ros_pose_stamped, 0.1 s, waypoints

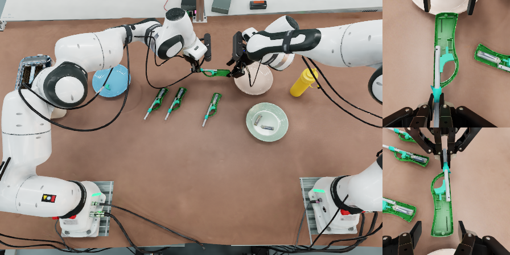R 569 -126 107, 3 53 -85, 100 -9 -2, 61. L 589 19 88, -1 -24 -97, -100 2 0, 11. Camera -40 44 1050, 33 1 -95, -2 -100 -2
right_pose: {position: {x: 0.5690, y: -0.1262, z: 0.1075}, orientation: {x: -0.711, y: -0.648, z: -0.197, w: 0.191}}
right_gripper: {position: 0.0614}
left_pose: {position: {x: 0.5889, y: 0.0188, z: 0.0883}, orientation: {x: 0.696, y: -0.708, z: 0.084, w: 0.088}}
left_gripper: {position: 0.0115}

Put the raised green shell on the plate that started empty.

right_pose: {position: {x: 0.5737, y: -0.1106, z: 0.0891}, orientation: {x: -0.711, y: -0.648, z: -0.200, w: 0.186}}
right_gripper: {position: 0.0616}
left_pose: {position: {x: 0.5886, y: 0.0189, z: 0.0883}, orientation: {x: 0.698, y: -0.705, z: 0.087, w: 0.087}}
left_gripper: {position: 0.0001}
